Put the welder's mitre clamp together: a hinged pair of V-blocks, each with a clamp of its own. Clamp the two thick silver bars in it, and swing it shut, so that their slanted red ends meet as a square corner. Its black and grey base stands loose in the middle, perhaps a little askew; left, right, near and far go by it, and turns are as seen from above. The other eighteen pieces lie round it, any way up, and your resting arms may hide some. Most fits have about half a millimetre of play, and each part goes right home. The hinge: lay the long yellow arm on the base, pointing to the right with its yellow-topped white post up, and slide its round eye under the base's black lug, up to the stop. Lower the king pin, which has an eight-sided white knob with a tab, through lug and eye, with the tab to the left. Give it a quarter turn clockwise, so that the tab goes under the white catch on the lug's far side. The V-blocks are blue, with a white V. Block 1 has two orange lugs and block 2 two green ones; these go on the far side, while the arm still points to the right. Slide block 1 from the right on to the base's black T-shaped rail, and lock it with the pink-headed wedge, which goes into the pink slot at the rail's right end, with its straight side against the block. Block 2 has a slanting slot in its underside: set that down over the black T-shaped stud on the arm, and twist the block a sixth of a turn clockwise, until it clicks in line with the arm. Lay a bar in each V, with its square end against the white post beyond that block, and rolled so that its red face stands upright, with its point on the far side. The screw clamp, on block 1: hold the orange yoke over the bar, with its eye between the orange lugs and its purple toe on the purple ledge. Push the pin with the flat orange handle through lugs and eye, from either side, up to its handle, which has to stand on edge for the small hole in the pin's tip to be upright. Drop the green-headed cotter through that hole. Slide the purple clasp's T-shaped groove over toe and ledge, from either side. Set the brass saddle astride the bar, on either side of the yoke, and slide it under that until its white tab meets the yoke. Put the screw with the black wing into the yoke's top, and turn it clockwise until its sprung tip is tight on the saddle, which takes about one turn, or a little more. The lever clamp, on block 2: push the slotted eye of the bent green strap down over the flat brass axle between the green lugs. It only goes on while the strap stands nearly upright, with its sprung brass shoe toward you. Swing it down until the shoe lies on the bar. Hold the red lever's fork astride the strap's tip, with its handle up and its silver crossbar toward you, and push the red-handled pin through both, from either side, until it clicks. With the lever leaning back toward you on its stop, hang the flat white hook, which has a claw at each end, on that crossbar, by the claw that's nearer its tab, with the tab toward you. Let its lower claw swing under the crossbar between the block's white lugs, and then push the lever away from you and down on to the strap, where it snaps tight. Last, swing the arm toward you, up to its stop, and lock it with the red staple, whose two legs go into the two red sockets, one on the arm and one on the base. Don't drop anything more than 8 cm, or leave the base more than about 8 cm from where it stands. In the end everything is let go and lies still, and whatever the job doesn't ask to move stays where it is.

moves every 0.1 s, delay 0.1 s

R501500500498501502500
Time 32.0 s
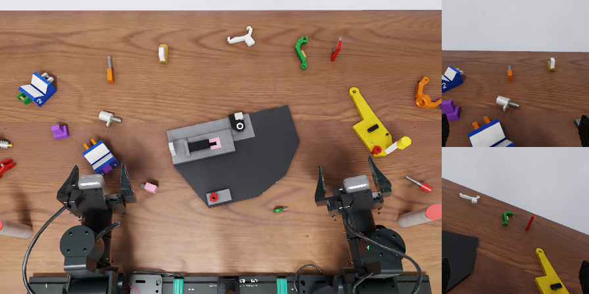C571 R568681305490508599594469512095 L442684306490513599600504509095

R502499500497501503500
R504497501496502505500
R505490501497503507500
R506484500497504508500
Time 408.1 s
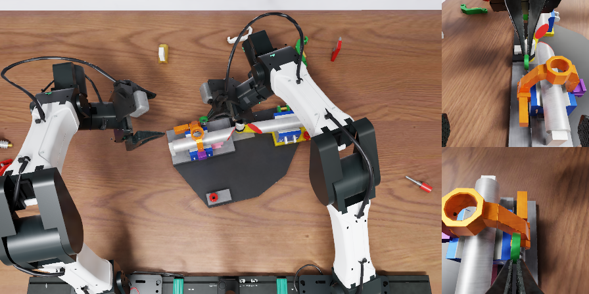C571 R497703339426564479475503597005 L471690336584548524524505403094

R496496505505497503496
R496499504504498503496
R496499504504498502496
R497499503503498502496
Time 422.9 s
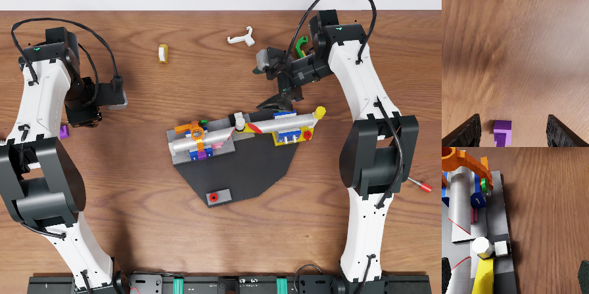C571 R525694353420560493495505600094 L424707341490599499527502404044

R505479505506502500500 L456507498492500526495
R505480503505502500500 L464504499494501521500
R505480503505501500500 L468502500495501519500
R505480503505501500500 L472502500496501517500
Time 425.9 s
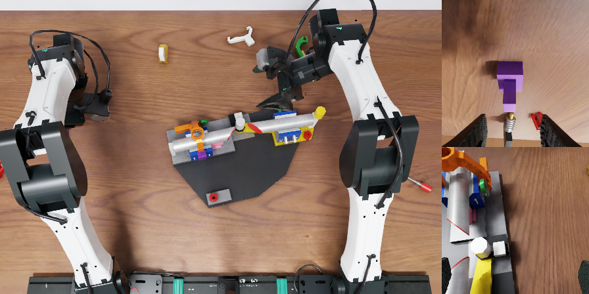C571 R525694354420560494495504600094 L407711339455588488526499403040

R505481503505502500500 L493500502499500504500
R505481503504502500500 L493500502500500504500
R505481502504501500500 L492500503500500504500
R505481502504501500500 L493501501499500504500
R505480503505502500500 L493501501499500504500
R505480503505502500500 L493500501499500504500
R505481502504502500500 L491504501498500508500
R505481502504501500500 L490508501497500512500
R505481502504501500500 L490511500496500515500
R505481503504502500500 L490514499496500516500
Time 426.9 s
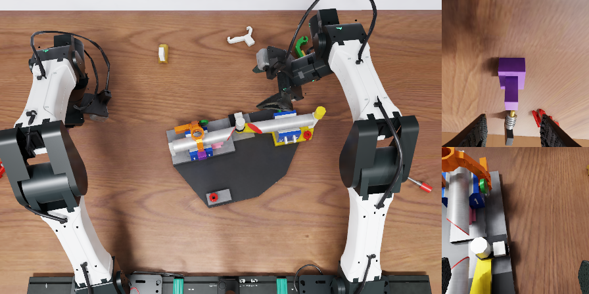C571 R525694354420560494495504600094 L405712339450586487526500403040

R505480503505502500500 L491515497496500513500
R505480503505502500500 L492516496496500510500
R505481502504501500500 L493513496497500507500
R505481502504501500500 L493512495498500506500
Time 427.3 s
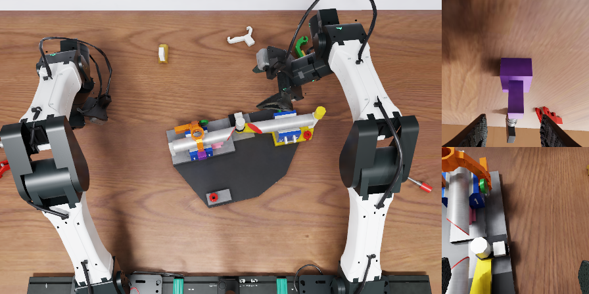C571 R525694354420560494495504600094 L403715339444582486525500403040

R505480503504502500500 L492512495498500505500
R505480503505502500500 L492512494497500505500
R505481503505502500500 L493510495497500504500
R505481502504501500500 L492511494497500504500
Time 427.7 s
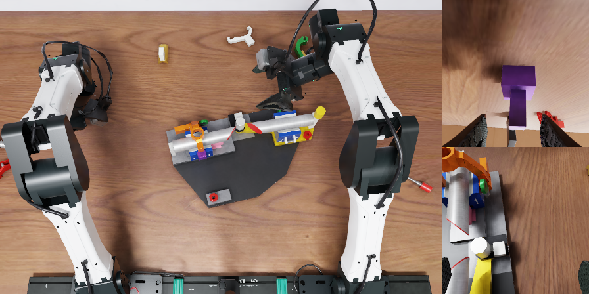C571 R525694354420560494495504600094 L402717339443581487525502403040

R506481502504501500500 L490512494496500504500
R506481503504502500500 L491511493496500504500
R505480503505502500500 L492509493496500504500
R505480503505502500500 L493507494497501504500
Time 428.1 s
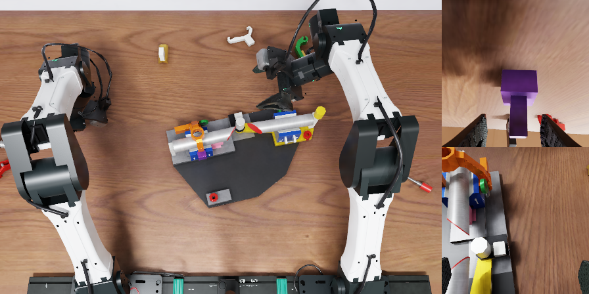C571 R525694354420560494495504600094 L401718339443581486526502403040

R505481502504502500500 L494506495497501504500
R505481502504501500500 L494505494496500504500
R505481502504501500500 L494504495497500504500
R505480503505502500500 L494504495497500504500
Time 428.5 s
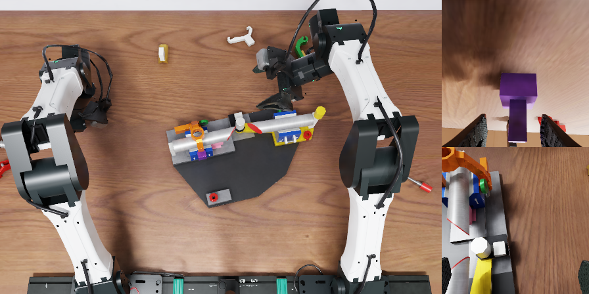C571 R525694354420560494495504600094 L401719339443581487525502403040

R505481503505502500500 L494504495497500504500
R505481502504502500500 L494504495497500504500
R505481502504501500500 L494504495497500504500
R505481502504501500500 L494504495497500504500
R505480503504502500500 L494504495497500504500
R505480503504502500500 L495504495497500503500
R505481503504502500500 L496504496498500502500
R505481503505502500500 L498502498
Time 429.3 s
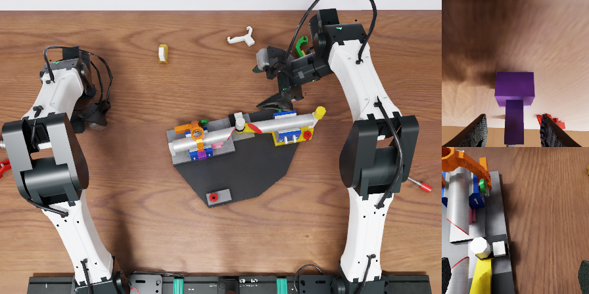C571 R525694354420560494495504600094 L400719338441579485525500403040

R505481503505501500500
R505481502504501500500
R505481502504502500500
R505480503504502500500
R505481502504502500500
R505481502504501500500
R506481502504501500500
R505481503504502500500
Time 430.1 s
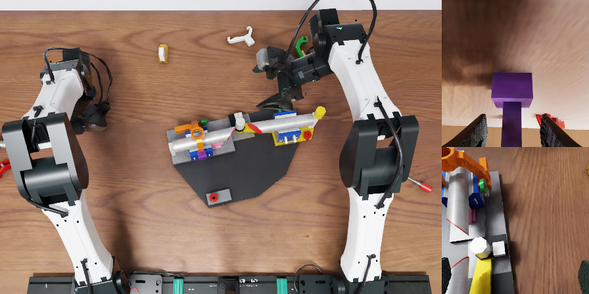C571 R525694354420560494495504600094 L400720338441579485525500403040

R505480503505502500500
R505481503505502500500
R505481502504502500500 L500500500500500500460
R505481502504501500500 L500500500500500500460
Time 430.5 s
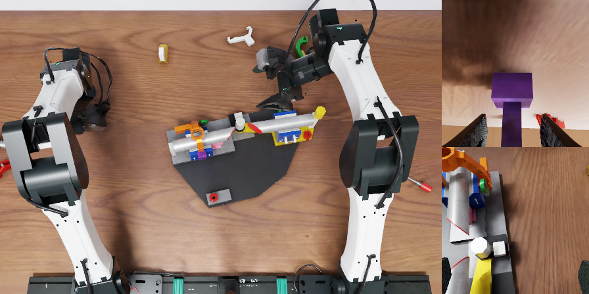C571 R525694354420560494495503600094 L400720338441579485525500403014

R505481502504501500500 L500500500500500500486
R505480503504502500500 L501501499499500499489
R505481503504502500500 L501500499499500499489
R505480503504502500500 L500500499499500500489
R505481503504502500500 L501492500
R505481503505501500500 L500484500
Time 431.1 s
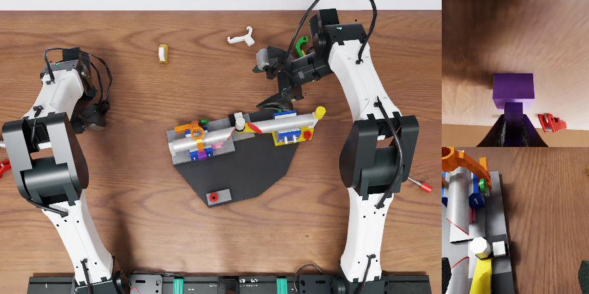C571 R525694354420560494495503600094 L400720338440579485525500403012

R505481502504501500500 L502470503502499500490
R505481503504502500500 L503457509505499501490
R505480503505502500500 L514454518513497503490
R505481503505502500500 L526454524520495505490
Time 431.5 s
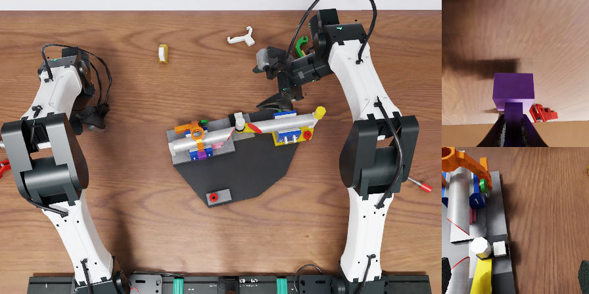C571 R525694354420560494495504600094 L400715335441578479526494404011

R505481502504502500500 L530457525523494506490
R505481502504501500500 L538458526525493506490
R505481502504501500500 L539458524527491506490
R505481503504502500500 L534460521526491505490
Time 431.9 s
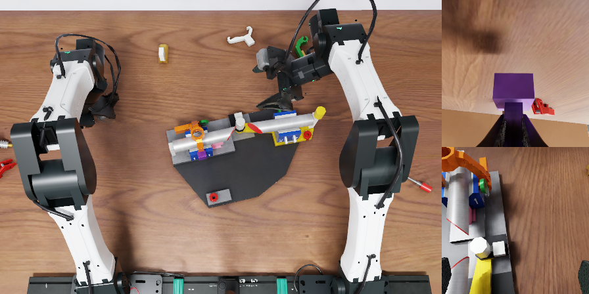C571 R525694354420560494495503600094 L411710340438578488530509405011

R505481503504502500500 L536459520527491505490
R505481503504502500500 L538458517528490504490
R505481502504502500500 L535461515526491503490
R505481502504502500500 L537461514527491502490
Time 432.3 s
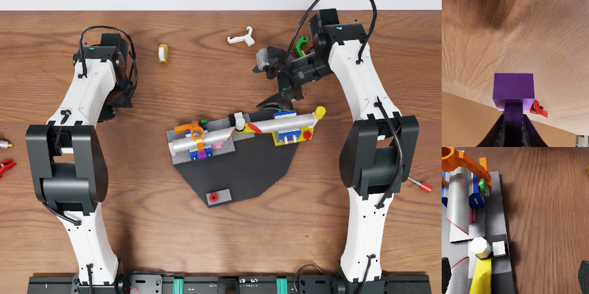C571 R525694354420560494495503600094 L422705344436577499535528411011

R505481502504501500500 L539462511528490501490
R505481502504501500500 L535464509525491500490
R505480503505502500500 L538464507526491499490
R505480503504502500500 L539464505527490498490
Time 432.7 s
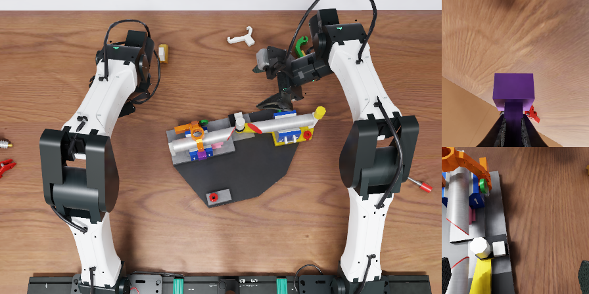C571 R525694354420560494495503600094 L433700346435575508540544419011

R505481502504502500500 L534466504525491498490
R505481502504502500500 L537466502526491497490
R505481502504501500500 L539467500526490496490
R505481502504501500500 L533470499523492496490
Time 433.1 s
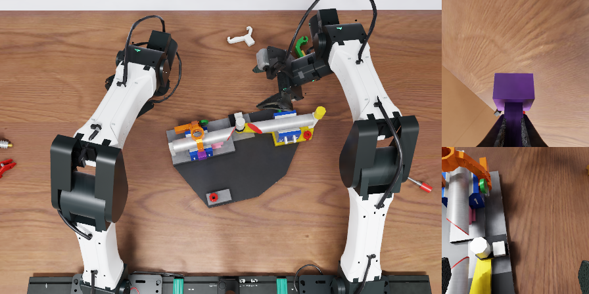C571 R525694354420560494495503600094 L444695347435574519546557432011

R505481503504502500500 L536470497524491494490
R505480503504502500500 L537469495526490493490
R505481503504502500500 L532472495523492494490
R505481503504502500500 L535472492524492492490
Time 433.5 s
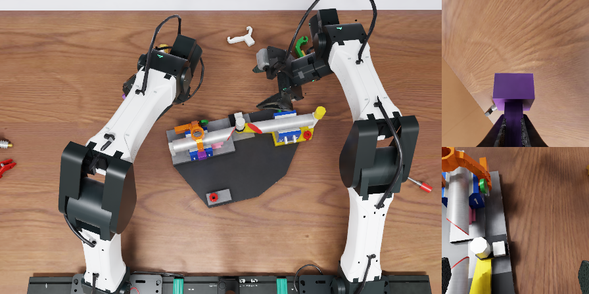C571 R525694354420560494495503600094 L454692347437573527552565444011

R505481503504501500500 L536473490525491491490
R505481502504501500500 L530474492522492492490
R505481503505502500500 L533473491523492490490
R505480504505502500500 L535474489525491488490
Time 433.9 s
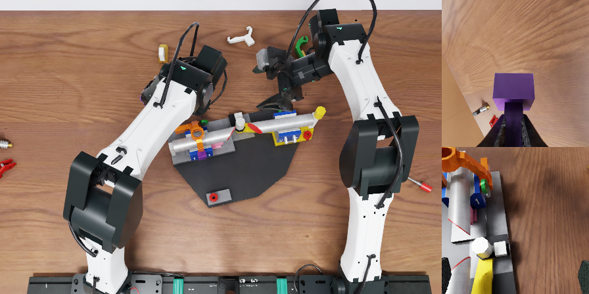C571 R525694353420560494495504600094 L465689343440572535559570459011

R505481503504502500500 L528475491522493489490
R505481502504502500500 L532475489523492487490
R505481502504501500500 L534475487524491486490
R505481502504501500500 L528477489521493488490
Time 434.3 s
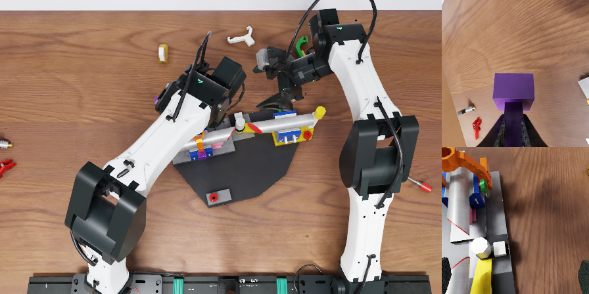C571 R525694354420560494495504600094 L475687340444570544567570474011

R505481503505502500500 L531478487522493485490
R505481503505502500500 L532478484523492483490
R505481502504502500500 L538478480525491480490
R505481502504502500500 L541479477526491478490
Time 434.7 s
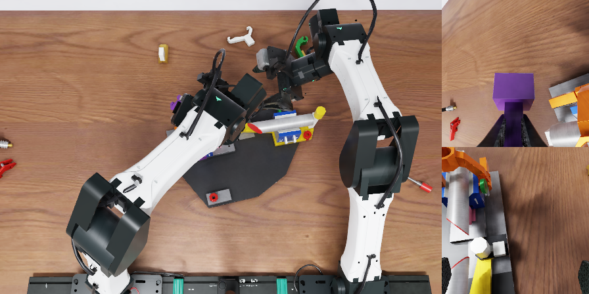C571 R525694354420560494495503600094 L486686335450569553576564488011

R506481502504501500500 L538482476525490476490
R505481502504501500500 L536484475524490475490
R505481503505502500500 L534488474523490474490
R505481503505502500500 L533491473521490473490
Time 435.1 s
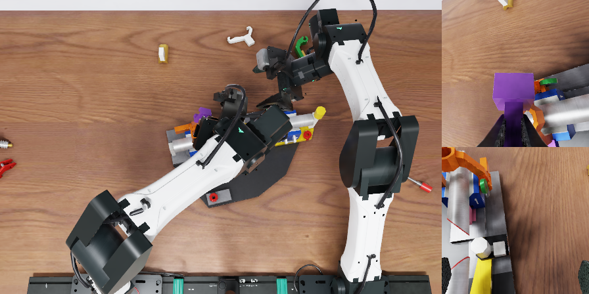C571 R525694354420560494495504600094 L498687327461567563588548504011

R505481502504502500500 L529496472519490473490
R505481501504502500500 L527500471519490472490
R505481502504501500500 L518496479515492478490
R506481501504501500500 L512502481512493480490
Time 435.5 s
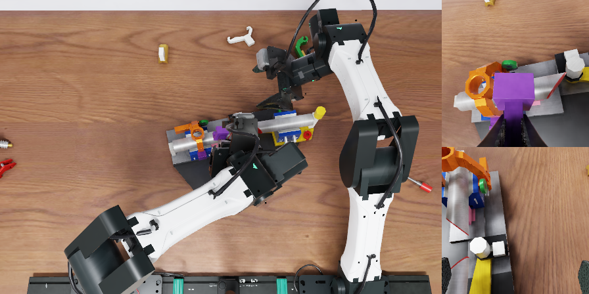C571 R525694354420560494495503600094 L507692318471565570595527515011

R505481502504502500500 L510508482512493480490
R505481503504502500500 L510514478511495481490
R505481502504502500500 L505515481509496485490
R505481502504502500500 L500511487507496489490
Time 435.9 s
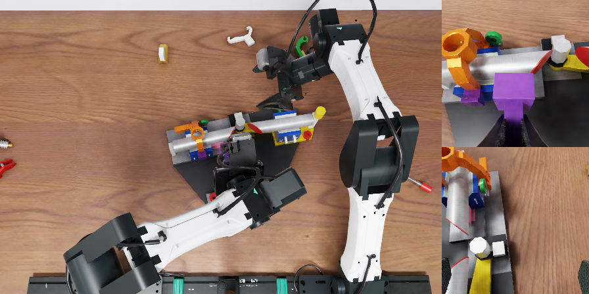C571 R525694354420560494495503600094 L509701312477564573597512520011

R506481502504502500500 L497505493506497491490
R505481501504501500500 L500502495506498492490
R505481501504502500500 L500500495506499493490
R505481502504502500500 L503495496505499494490
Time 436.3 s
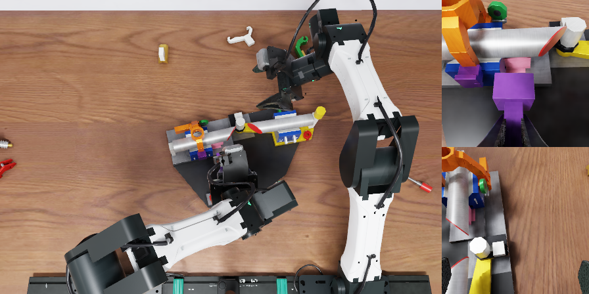C571 R525694354420560494495503600094 L506708310478563574597507523011

R505481501503502500500 L503494498505500495490
R505481501503502500500 L504493501505500495490
R506481502504501500500 L502495501504500496490
R505481502504501500500 L501495502504500497490
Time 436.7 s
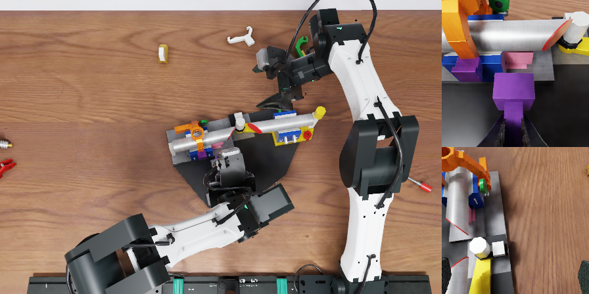C571 R525694354420560494495503600094 L506710310479563575597504524011

R505481503504502500500 L501496503503500498490
R505481503504502500500 L501496502503500498490
R505481503504502500500 L501495502503501499490
R505481502504502500500 L501494501
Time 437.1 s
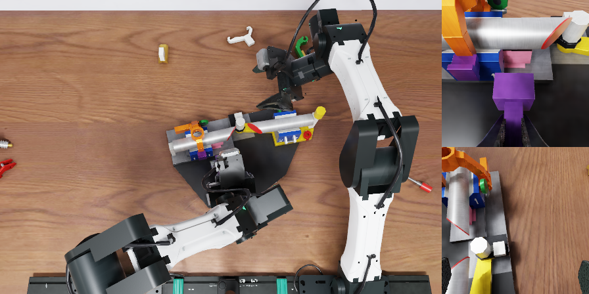C571 R525694354420560494495504600094 L506711310480563575597502523012

R505481502504502500500 L501493502
R505481502504502500500 L501492502
R505481502504501500500 L501492502
R505481502504502500500 L501492502
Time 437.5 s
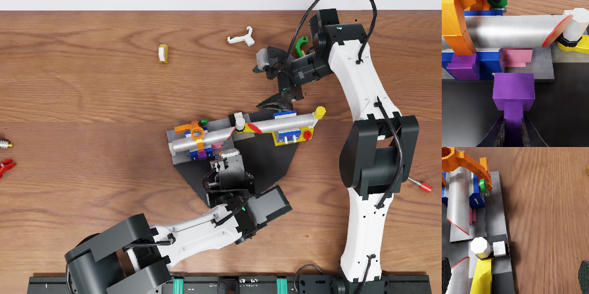C571 R525694354420560494495504600094 L506711310480563575597503523012

R505481503504502500500 L502492502503500498490
R505481502504502500500 L502492502503499498490
R505481502504502500500 L501493502
R505481502504502500500 L501493502
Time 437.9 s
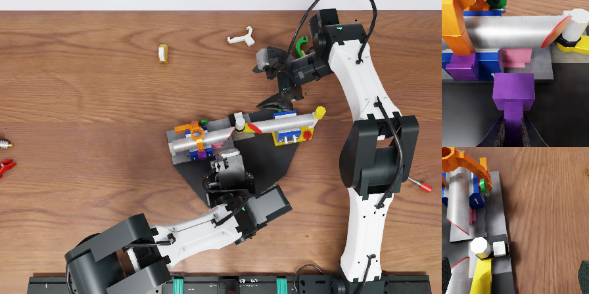C571 R525694354420560494495504600094 L506711310480562576597503523012

R505481502504501500500 L501493501
R505481502504501500500 L501493501
R505481503504502500500 L501493501
R505480503505502500500 L501493501
R505481503504502500500 L501493501
R505481502504502500500 L501493501
R505481502504502500500 L502494501
R505481502504501500500 L502494500
R505481502504502500500 L502495500
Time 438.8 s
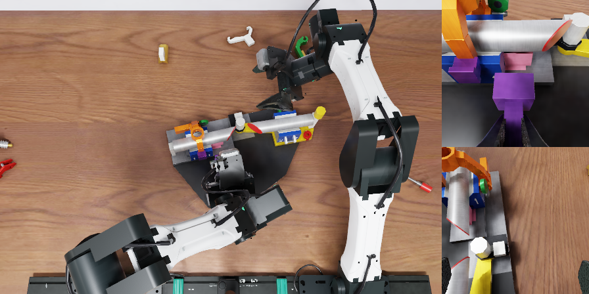C571 R525694354420560494495504600094 L506710311480561576597503523012

R505481503504502500500 L502495500
R505481502504502500500 L502496500
R505481502504501500500 L502496500
R505481502504501500500 L502496500
R505481503504502500500 L502496500
R505481503504502500500 L502496500
R505481503504502500500 L502496500
R505481503504502500500 L502498500
R505481503504502500500
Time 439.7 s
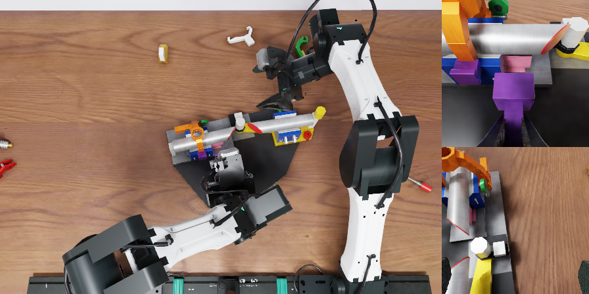C571 R525694354420560494495504600094 L506709311480561577597502523012

R505481502504501500500
R505481502504501500500
R505481503505502500500 L500501503
R505481503505502500500 L499502506
R505481502504502500500 L498504508
R505481502504502500500 L496506509499501500490
R505481502504502500500 L495507506
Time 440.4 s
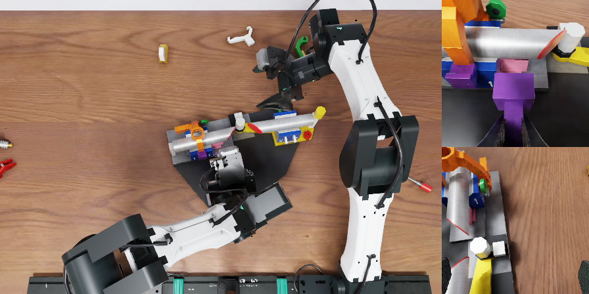C571 R525694354420560494495503600094 L507709313482560578597498524012

R506481502504502500500 L492509502497501502490
R505481502504501500500 L491508500497502502490
R505481502504501500500 L490507500497501501490
R505481503504502500500 L489505500498502501490
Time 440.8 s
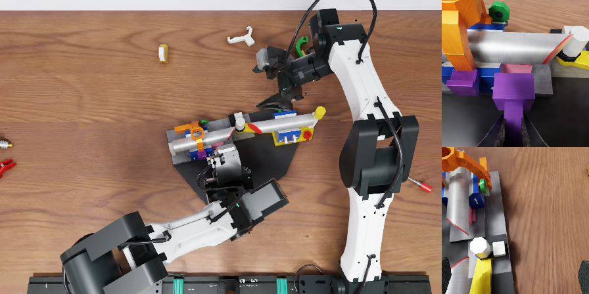C571 R525694354420560494495503600094 L504710313481560577597499524012

R505481503504502500500 L493505500
R505481503504502500500 L495505499498502502490
R505481502504502500500 L497505499497501502490
R505481502504502500500 L498505500497501501490
